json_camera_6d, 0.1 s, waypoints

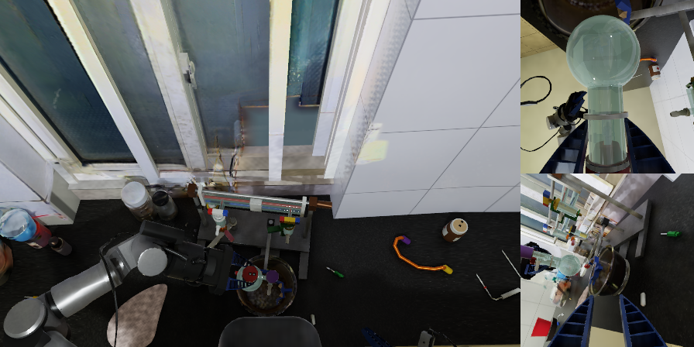R 277 415 1089, -66 -55 51, 48 21 85, 26. L -24 261 1075, 83 30 47, 16 -93 32, 34. Camera 1316, -2 -45 -89
{"right": {"position": [0.277, 0.415, 1.089], "rotation": [0.573, -0.810, -0.121, 0.479, 0.211, 0.852], "gripper": 0.026}, "left": {"position": [-0.024, 0.261, 1.075], "rotation": [-0.532, 0.195, 0.824, 0.155, -0.934, 0.321], "gripper": 0.034}}

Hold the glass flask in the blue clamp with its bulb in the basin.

{"right": {"position": [0.276, 0.415, 1.089], "rotation": [0.574, -0.809, -0.123, 0.478, 0.210, 0.853], "gripper": 0.027}, "left": {"position": [0.006, 0.277, 1.070], "rotation": [-0.472, 0.342, 0.812, 0.119, -0.888, 0.444], "gripper": 0.000}}
